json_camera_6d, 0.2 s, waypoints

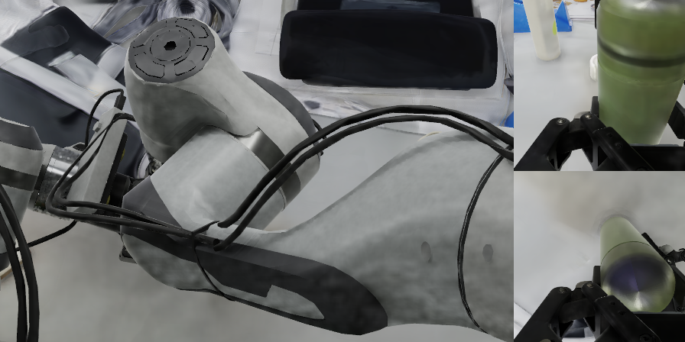R -70 50 820, -1 43 90, -79 55 -27, 65. L -72 80 887, 92 32 23, -21 89 -42, 64. Camera 956, 0 -42 -91
{"right": {"position": [-0.070, 0.050, 0.820], "rotation": [0.614, 0.716, -0.333, -0.789, 0.552, -0.268], "gripper": 0.065}, "left": {"position": [-0.072, 0.080, 0.887], "rotation": [0.340, -0.334, -0.879, -0.207, 0.885, -0.417], "gripper": 0.064}}

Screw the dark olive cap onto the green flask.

{"right": {"position": [-0.070, 0.051, 0.823], "rotation": [0.568, 0.745, -0.349, -0.823, 0.512, -0.247], "gripper": 0.031}, "left": {"position": [-0.071, 0.080, 0.887], "rotation": [0.340, -0.334, -0.879, -0.207, 0.885, -0.416], "gripper": 0.030}}
